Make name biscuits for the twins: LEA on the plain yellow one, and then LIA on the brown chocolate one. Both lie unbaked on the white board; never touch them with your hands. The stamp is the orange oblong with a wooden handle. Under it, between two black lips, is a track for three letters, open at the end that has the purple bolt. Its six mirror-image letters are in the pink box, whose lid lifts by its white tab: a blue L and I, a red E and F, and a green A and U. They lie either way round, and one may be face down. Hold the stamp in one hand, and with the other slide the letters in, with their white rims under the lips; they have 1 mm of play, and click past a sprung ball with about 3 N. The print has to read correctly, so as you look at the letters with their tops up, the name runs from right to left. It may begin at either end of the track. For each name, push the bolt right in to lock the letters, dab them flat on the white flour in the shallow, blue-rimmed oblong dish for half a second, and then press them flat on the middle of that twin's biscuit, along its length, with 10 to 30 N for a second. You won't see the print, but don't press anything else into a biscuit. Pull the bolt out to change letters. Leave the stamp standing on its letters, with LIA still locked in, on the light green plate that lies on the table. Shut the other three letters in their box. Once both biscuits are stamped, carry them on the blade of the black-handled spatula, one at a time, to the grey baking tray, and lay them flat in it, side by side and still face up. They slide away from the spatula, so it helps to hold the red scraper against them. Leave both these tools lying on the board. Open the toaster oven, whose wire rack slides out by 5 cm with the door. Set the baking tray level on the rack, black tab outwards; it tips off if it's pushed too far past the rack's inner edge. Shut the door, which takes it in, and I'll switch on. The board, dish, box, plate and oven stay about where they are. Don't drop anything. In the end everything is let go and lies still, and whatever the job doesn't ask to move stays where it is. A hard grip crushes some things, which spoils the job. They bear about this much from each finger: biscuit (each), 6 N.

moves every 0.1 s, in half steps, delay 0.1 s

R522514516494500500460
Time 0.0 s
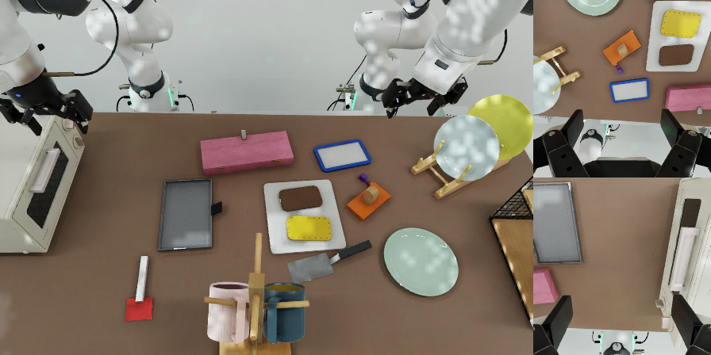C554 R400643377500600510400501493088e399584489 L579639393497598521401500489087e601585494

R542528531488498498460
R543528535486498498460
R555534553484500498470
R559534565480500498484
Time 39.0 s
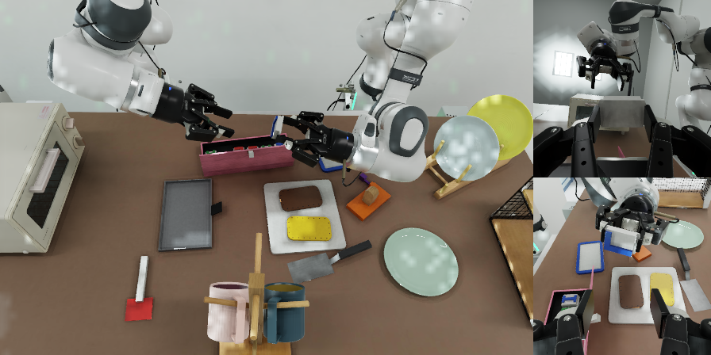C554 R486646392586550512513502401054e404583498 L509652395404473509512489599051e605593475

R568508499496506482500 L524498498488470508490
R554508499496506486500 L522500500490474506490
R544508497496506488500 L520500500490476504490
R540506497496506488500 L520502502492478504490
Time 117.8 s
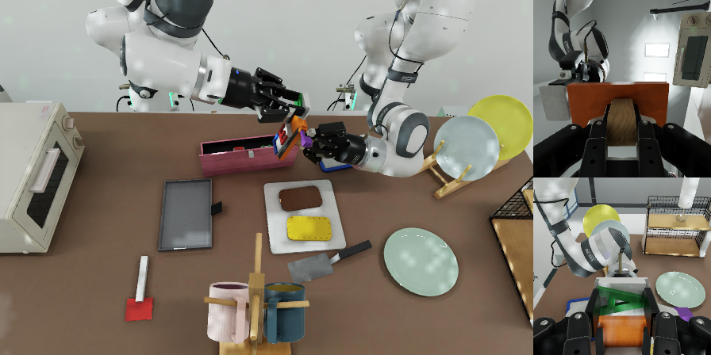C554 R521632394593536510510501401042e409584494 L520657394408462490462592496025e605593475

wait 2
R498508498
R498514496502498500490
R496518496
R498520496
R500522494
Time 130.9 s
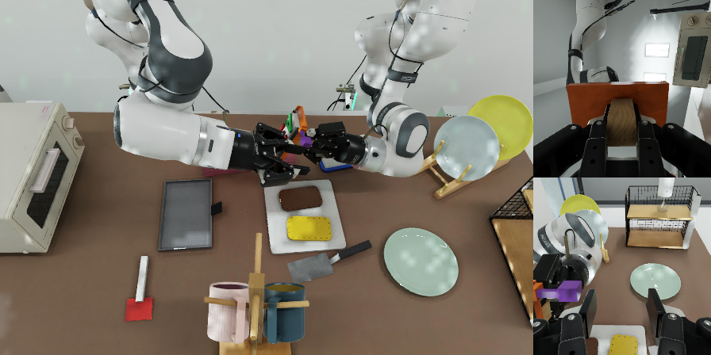C554 R523643365592536514513503401049e414598465 L520657394408462490462592496025e605593475

R514502516
R508500520
R506498520
R506496524
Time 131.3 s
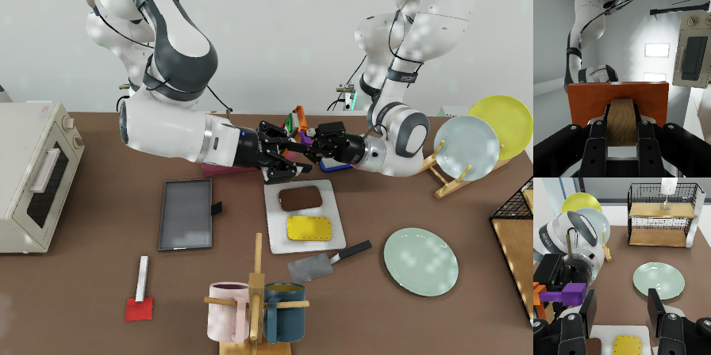C554 R524644367592537513513504401049e415597466 L519657394408462490462592496025e605593475

R508496526 L502498496
R510496526 L502498496
R512498526498502494500 L502500496
R512498522498502494500 L502500496
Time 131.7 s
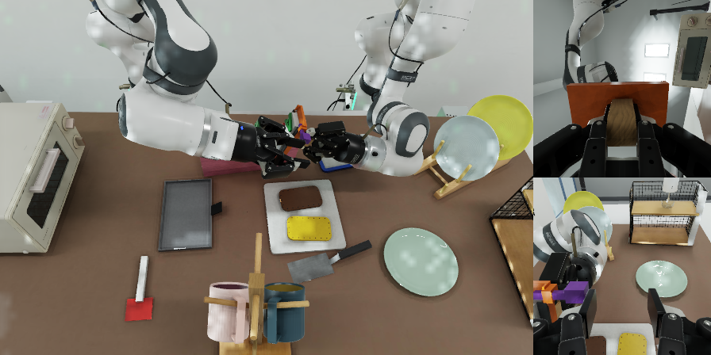C554 R523644370591538513513504401049e414595469 L520657394408462490462592496025e605593476

R514498516498502494500
R514498510496502494500
R514498506496502494500
R514498504496502494500
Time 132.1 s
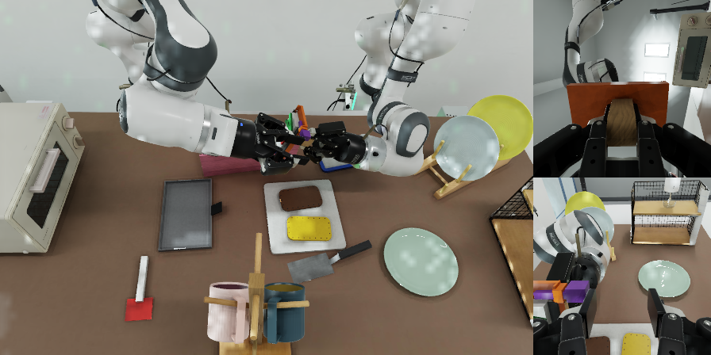C554 R523644372592538513512505401049e414594471 L520657394408462490462592496025e605593476

R514498504496502494500
R512498504
R510498504 L496500500
R506498504 L494500500
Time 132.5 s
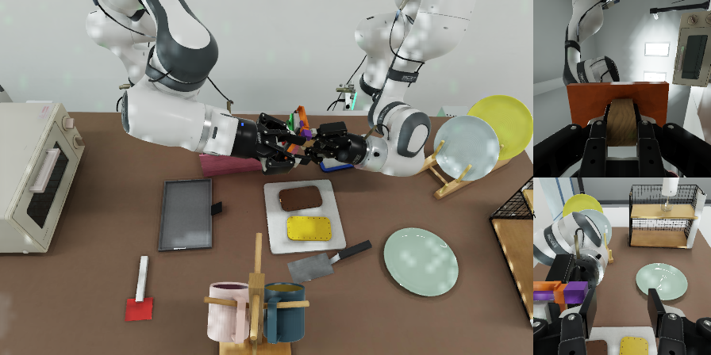C554 R524644372592536511511503401049e414594471 L520657393408462489462593496025e606593476

R506498506 L494500502
R506498506 L494500502
R506498506 L494500502
R480488492 L494500502
R456478479 L494500502
R426474483502498502500 L494500502
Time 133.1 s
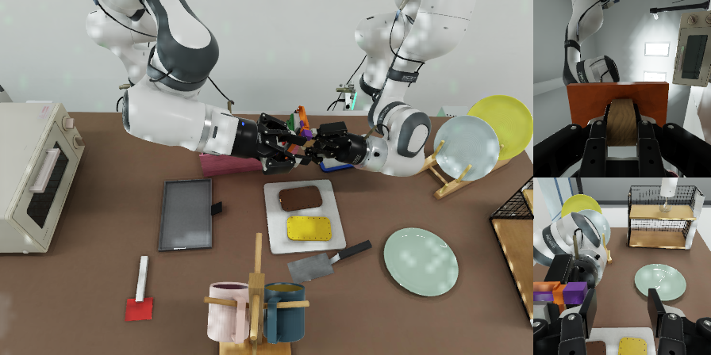C554 R524643372593536511511502401049e413593472 L520657393408462489462592496025e605593476

R402472488 L494500502
R386474494500498508500 L496502502
R406484500500498508500
R406492512498498512500 L504504502496504496490
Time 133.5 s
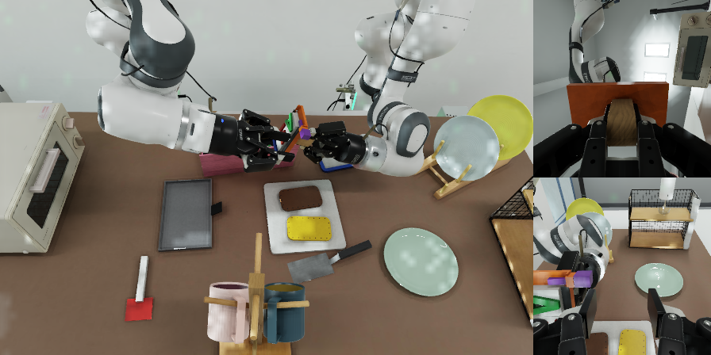C554 R512639371593535512511503401049e410591474 L520656394408462490462592496025e605593476

R406502522498498516500 L508506504490506490490
R396506528498500518500 L514508508486508486490
R410504523500500516500 L514510510486508486490
R406502524500500514500 L520510514484512484490
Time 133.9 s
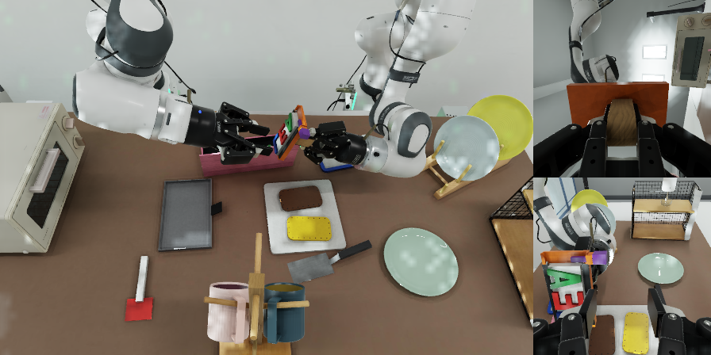C554 R503638374591540511511503401049e407589479 L520657394407464492464593494025e605593476

R400502526500500516500 L522512520480514480490
R390504528498498518500 L526514524476516476490
R408502521498500514500 L524510520480512480490
R404500522498500514500 L526510520478514478490
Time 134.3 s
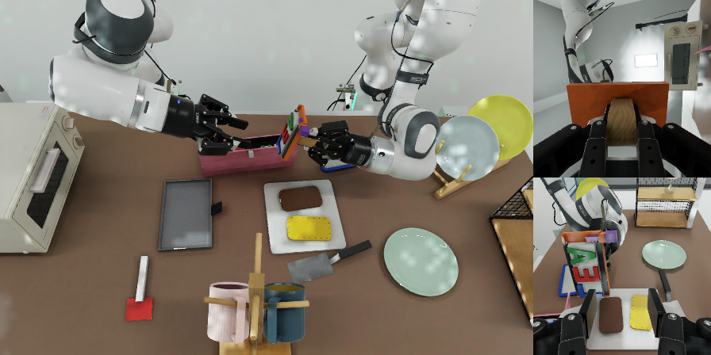C554 R492639378589544511511503401049e405586486 L522658395404471500471595488025e606592476

R402502526500500516500 L528512524476516476490
R402502526500498516500 L530514524474516476490
R422500517500500512500 L536516527470518472490
R446498507500500508500 L542518529467520467490
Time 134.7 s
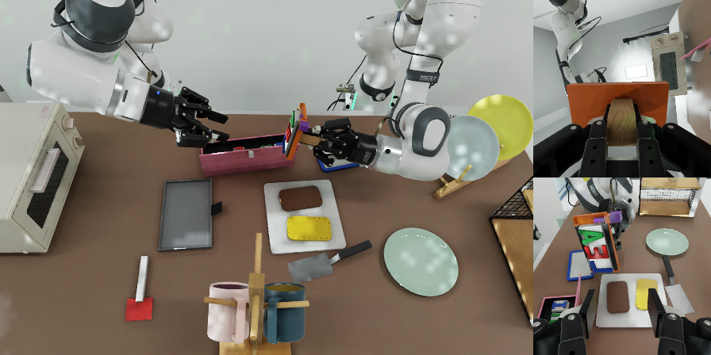C554 R482639382587549511511503401049e403584491 L524659397402481510480596480025e606592478

R464500501500500508500 L544520531463524467490
R472502498500498506500 L546520531461526467490
R474502494500498506500 L546524531458528469490
R474500494500498506500 L546528531458528471490
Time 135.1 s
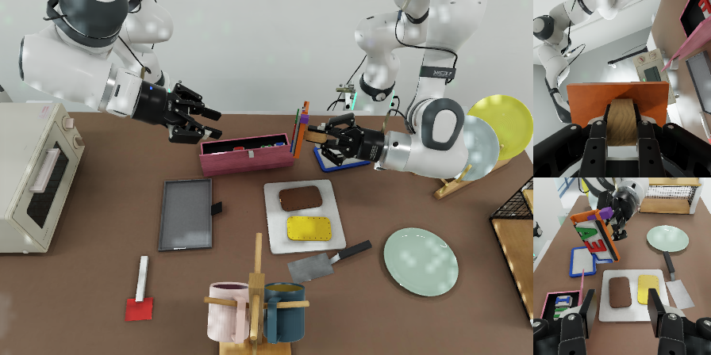C554 R479639383586550511511503401049e402583494 L528661401403499523491593465025e606590480

R478498492 L546530531458528473490
R484494492 L546530531458530473490
R492492492 L545530533460530473490
R500494494 L545530533458530473490
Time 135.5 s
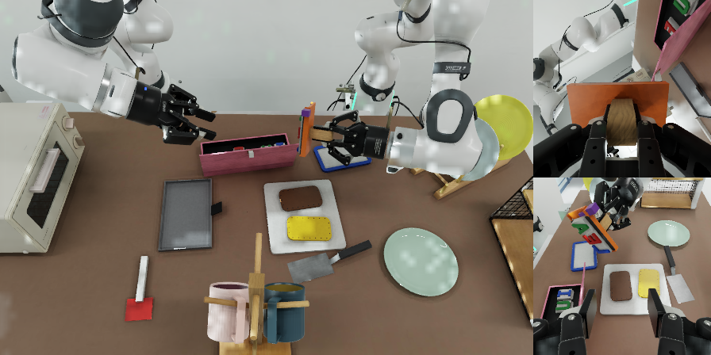C554 R476639383585551511511502401049e402583494 L533665405409519536496583445025e606589482

R502496496 L543530533458532473490
R504500496 L541530533458532473490
R504502496 L539530533462532477490
R504504496 L536528531466530481490
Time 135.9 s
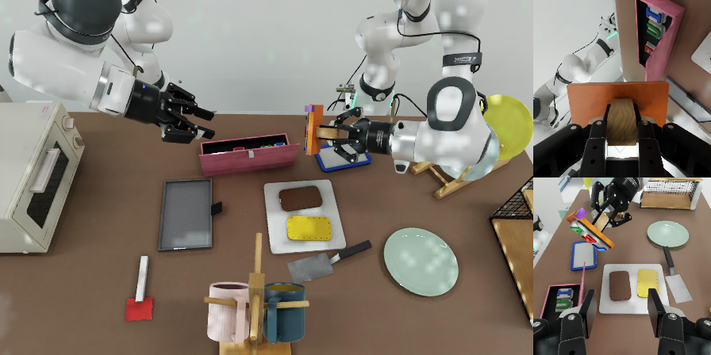C554 R476638383585552511512502401049e402583494 L538668409418537543496571430025e605588484

R504504496 L534528527472526484490
R504504496 L528524520480518488490
R504504496 L526522518484518490490
R504502498 L528522520484518490490
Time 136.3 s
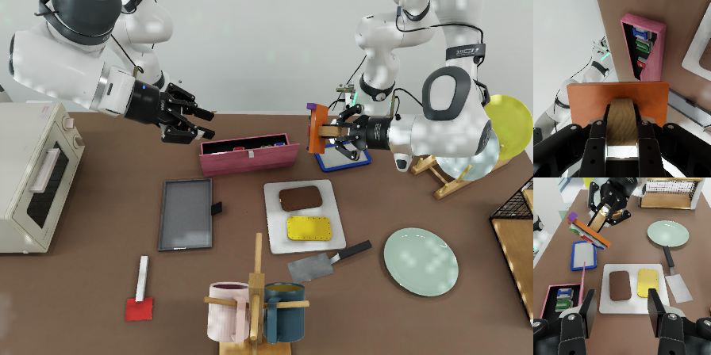C554 R476639383585552511512502401049e402583493 L539670411424546545492563423025e604588487

L530524520482520488490
L530524520480520488490
L528520518484516490490
L524514516490512492490
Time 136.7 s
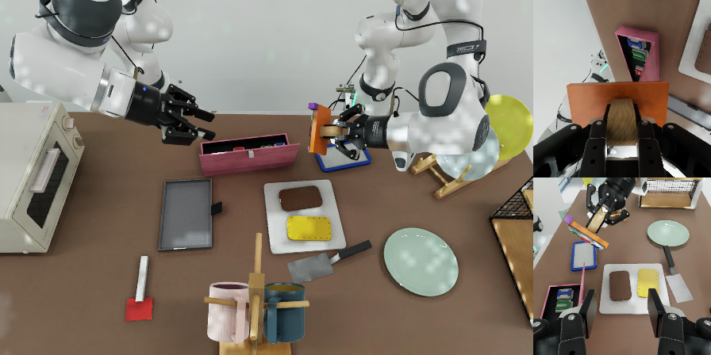C554 R476639382585552511512503401049e402583493 L541672412429553547487556418025e603587488

L522512514494508492490
L522514514496506494490
L522514512498504494490
L522514512498504494490
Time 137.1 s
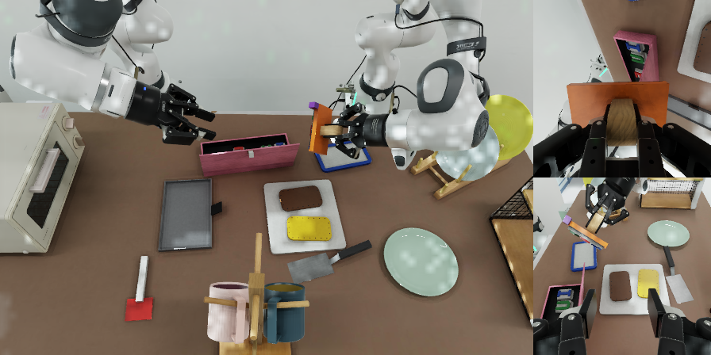C554 R476639382585552511512503401049e402583493 L541672413431554547486554417025e603587488

L518512512
L514508510
L510504508
L508502504
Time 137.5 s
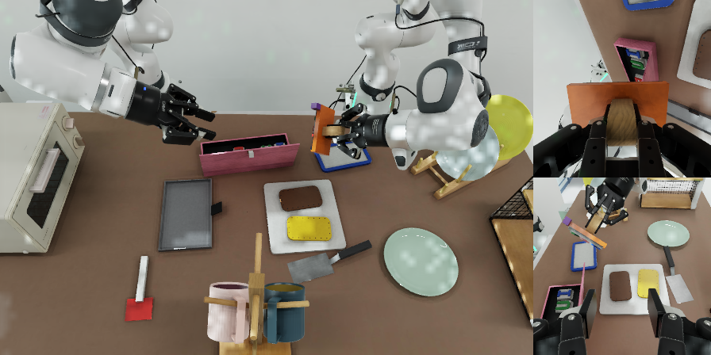C554 R476639382585552511512503401049e402583493 L543674414433556548486554417025e603587489

L506500502
hold
hold
hold
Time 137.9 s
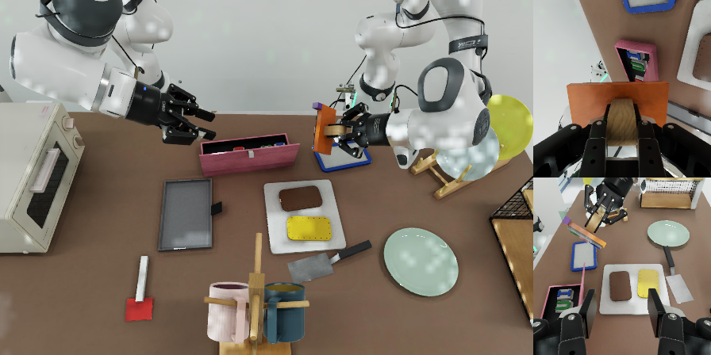C554 R476639382585552511512503401049e402583493 L544674414433556548487554417025e603586490

hold
L506508506490512496490
L514516514478522492490
L518520518468530487490
L518520522464534485490
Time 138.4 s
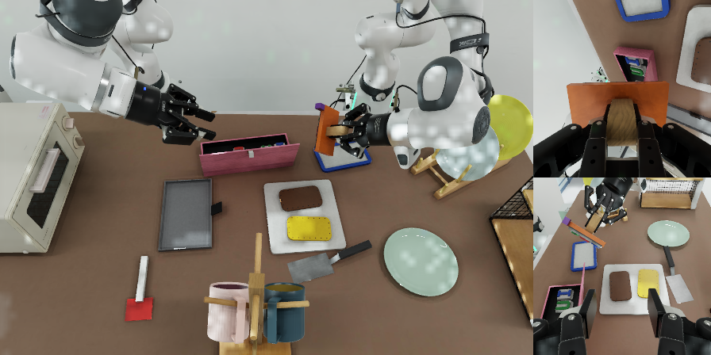C554 R476639382585552511512503401049e402583493 L546675415437561548482549415025e602586491

L516522526462536485490
L516524530462538485490
L516526530464540487490
L515528532466540487490
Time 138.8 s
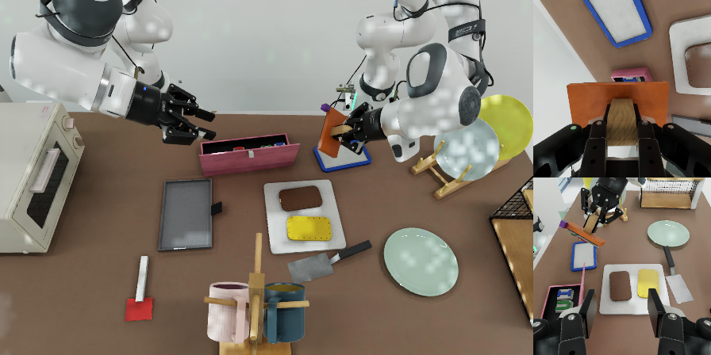C554 R476639382585552511512503401049e402583493 L551680418452575546467533411025e600585497

L516530530466542489490
L516530528466542489490
L518530528466542489490
L518528530466542487490
